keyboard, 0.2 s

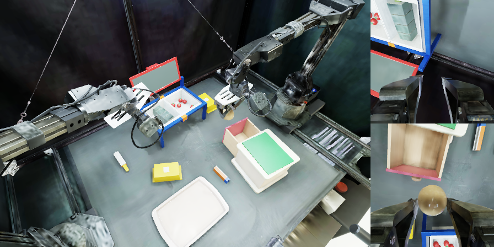R 152 527 501, -2 100 -3, -75 -3 -66, 42. L -183 468 471, -12 78 61, -70 37 -61, 27. Camera 681, 0 76 65, 100 0 0

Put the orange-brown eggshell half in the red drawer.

R> d21 f6 s13 e4 x7 L> x1
